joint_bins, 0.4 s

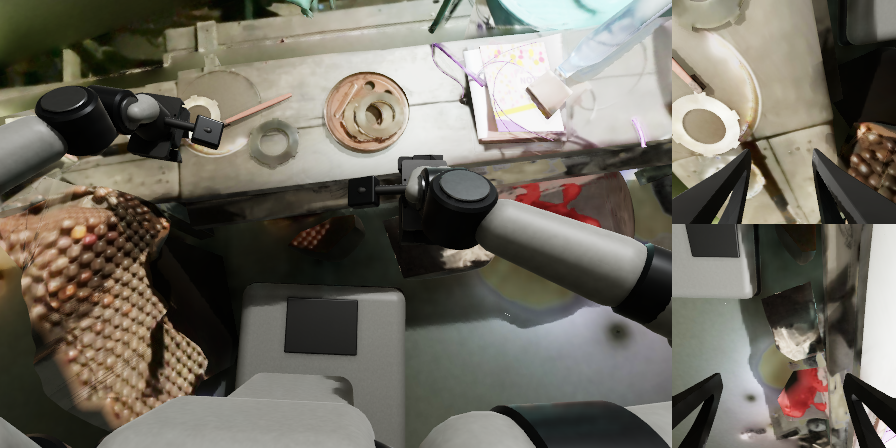R joints -54 72 -75 -141 -7 57 -57, 297 -184 137, -1 1 -100, 100 -1 -1, 89. L joints -55 64 -68 -111 -11 29 -65, 417 231 114, 0 0 -100, -99 16 0, 45. Camera 145 -76 744, 20 3 -98, 1 -100 -3

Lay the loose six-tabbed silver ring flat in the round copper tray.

128 128 128 128 128 128 128 253 132 120 135 147 121 111 123 130
